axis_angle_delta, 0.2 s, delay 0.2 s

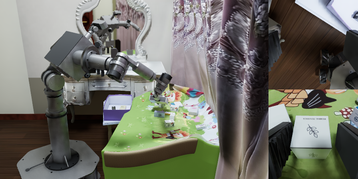R 629 -123 40, 68 45 -58, 55 -83 0, 48. L 351 451 212, -1 0 -100, 3 -100 0, 72. Camera -655 -1512 852, 55 76 -34, 81 -58 0

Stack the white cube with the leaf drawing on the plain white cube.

right position: 0.1 0.0 -0.7; rotation: 0.99 0.13 0.11 0.4; gripper: 3.9
left position: 0.1 -0.3 0.0; rotation: 0.24 -0.08 -0.97 0.1
